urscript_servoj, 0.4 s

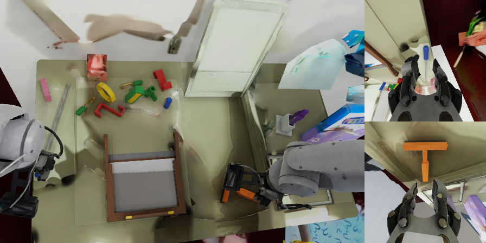R joints 20 -45 -55 -118 -12 8 52, 263 -244 51, -4 -8 -100, 93 -38 0, 37. L joints -20 -37 54 -100 157 -19 37, 355 338 66, 2 -1 -100, 22 97 0, 32. Camera 157 193 866, 35 -26 -90, -10 -97 24
servoj([0.3450, -0.7887, -0.9624, -2.0648, -0.2050, 0.1471, 0.9062]) # right
rq_move(177) # right
servoj([-0.3538, -0.6372, 0.9468, -1.7464, 2.7477, -0.3282, 0.6531]) # left
rq_move(188) # left

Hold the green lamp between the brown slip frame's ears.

servoj([-0.3275, -0.6596, 0.9526, -1.7236, 2.7381, -0.3200, 0.6224]) # left
rq_move(187) # left
